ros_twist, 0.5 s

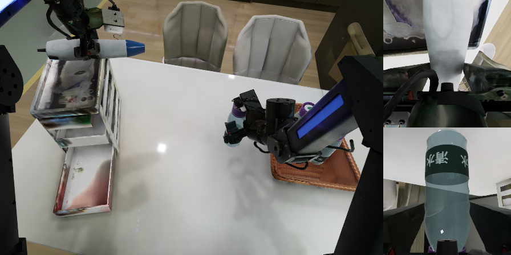R 429 -144 151, 71 40 -58, -47 88 2, 55. L 538 248 309, 36 -7 -93, 92 22 33, 54. Camera -2 -8 693, 60 -1 -80, 2 -100 3

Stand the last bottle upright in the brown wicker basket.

right_twist: {linear: {x: -0.055, y: -0.250, z: 0.036}, angular: {x: -0.02, y: 0.01, z: -1.26}}
right_gripper: {position: 0.041}
left_twist: {linear: {x: -0.045, y: 0.058, z: 0.006}, angular: {x: -0.35, y: 0.20, z: 1.05}}
left_gripper: {position: 0.014}
